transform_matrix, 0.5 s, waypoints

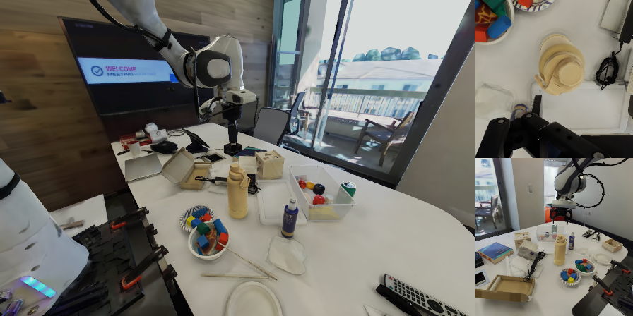R 569 8 342, 4 0 -100, 67 74 3, 89. Camera 192 -446 587, 58 68 -45, 75 -66 -2
matrix: -0.741 0.671 0.039 0.569 0.671 0.741 0.001 0.008 -0.028 0.027 -0.999 0.342; gripper: 0.089

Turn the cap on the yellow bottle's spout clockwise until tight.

matrix: -0.742 0.670 0.023 0.564 0.670 0.742 -0.008 0.008 -0.022 0.009 -1.000 0.352; gripper: 0.088
